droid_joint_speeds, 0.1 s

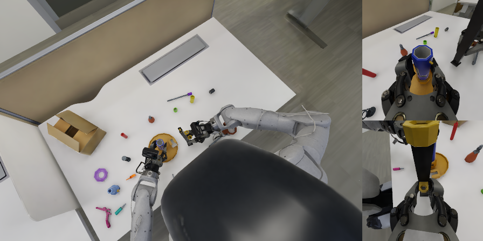R joints -78 -25 50 -108 -44 -37 5, 307 -119 113, 20 88 -42, 94 -29 -15, 23. L joints 90 -63 -56 -106 75 -14 -3, 371 6 129, 62 -75 -22, -77 -64 0, 39. Camera 189 17 1007, 24 -18 -95, -61 -79 0

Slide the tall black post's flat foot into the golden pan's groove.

[0.05, -0.24, -0.04, 0.17, -0.32, -0.10, -0.29, 0.96, 0.00, 0.00, 0.00, 0.00, 0.00, 0.00, 0.00, 0.87]
